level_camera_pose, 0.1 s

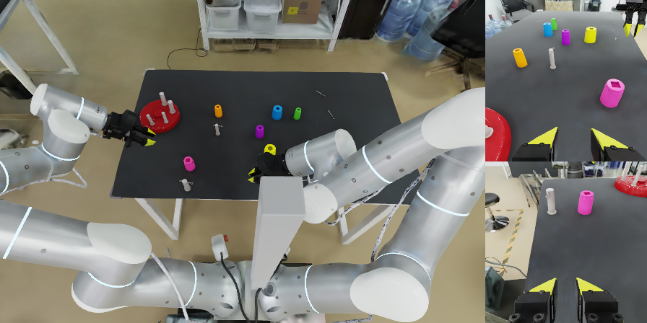R 26 903 454, -70 71 9, 11 -1 99, 18. L -360 865 603, 70 71 9, 13 0 -99, 31. Camera 969, -1 87 50, 100 1 0
R507726364430571509511499599018 L410716401570571509513500401031

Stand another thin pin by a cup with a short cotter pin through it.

R517727365430571508511500599018 L404716409569571514520500402030
